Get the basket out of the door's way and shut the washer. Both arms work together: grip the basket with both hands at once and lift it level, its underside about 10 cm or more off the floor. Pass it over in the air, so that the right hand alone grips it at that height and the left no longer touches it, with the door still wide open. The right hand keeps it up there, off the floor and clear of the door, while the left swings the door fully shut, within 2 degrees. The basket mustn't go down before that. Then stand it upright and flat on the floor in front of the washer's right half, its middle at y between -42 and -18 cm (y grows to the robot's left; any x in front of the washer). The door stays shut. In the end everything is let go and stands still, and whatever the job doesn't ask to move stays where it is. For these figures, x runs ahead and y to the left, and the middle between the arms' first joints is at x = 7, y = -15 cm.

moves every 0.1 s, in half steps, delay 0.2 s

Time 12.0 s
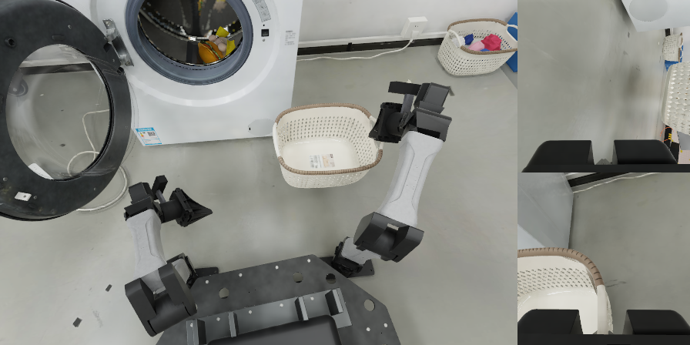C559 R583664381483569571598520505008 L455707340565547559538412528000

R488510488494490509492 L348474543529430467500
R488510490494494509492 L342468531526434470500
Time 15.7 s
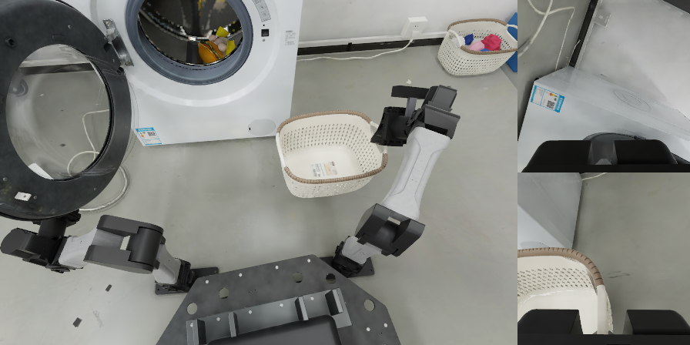C559 R582667378476571566597523511008 L368672345487504599461408498000

R496504499 L500504500
R498504500 L500504500
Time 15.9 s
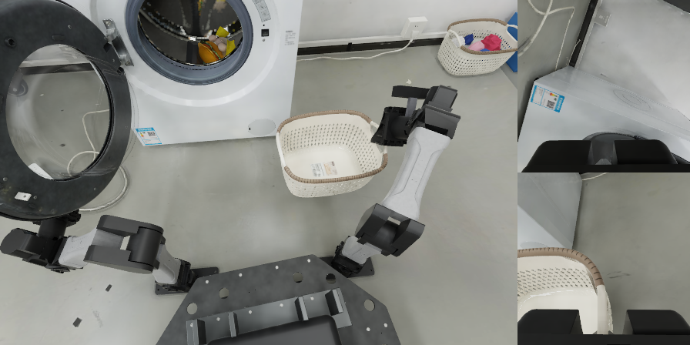C559 R582667378475571566597524511008 L368672345487504599461408498000

R498504498 L502504500
R498504498 L500504500
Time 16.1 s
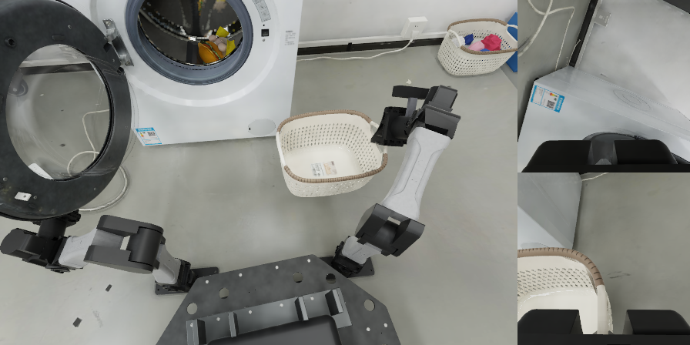C559 R582667378475571566597524510008 L368672345487504599461408498000

R498504498 L506500499500500498500
R498504498 L513494498502500500500
R498504498 L533486496505500507500
R498504498 L552482494506500513500
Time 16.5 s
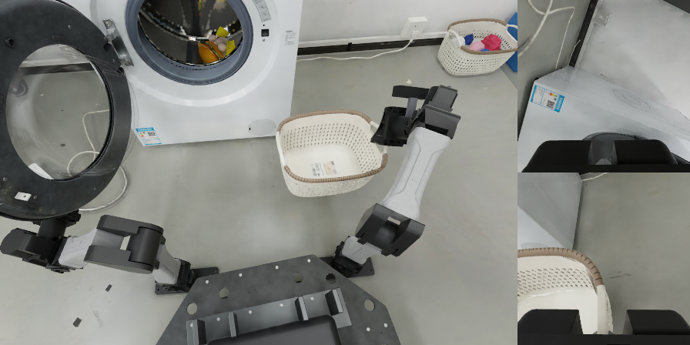C559 R581667378475571566596524510008 L369671345487503599461408498000

R498504498 L583488489507500528500
R498504500 L604490487506502542500
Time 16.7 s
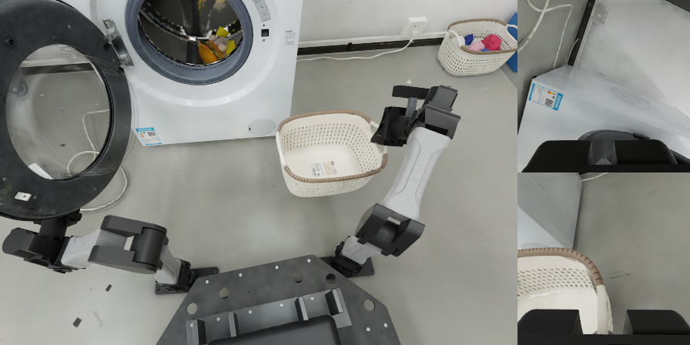C559 R581667378475571566596524510008 L372670345486502599463407497000

R498504500 L632496492506506564500
L647498499505510580500
